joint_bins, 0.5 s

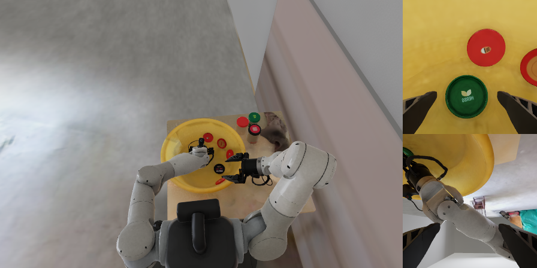R joints 67 -70 -115 -127 -66 50 -44, 322 -138 321, 26 83 -50, -94 33 6, 82. L joints 20 -86 17 -55 -116 10 42, 589 -46 45, 64 -12 -76, -18 -98 1, 81. Camera -124 -9 1301, 55 -3 -84, -9 -100 -3

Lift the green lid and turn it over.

128 128 128 128 128 128 128 255 136 112 136 162 128 128 109 255
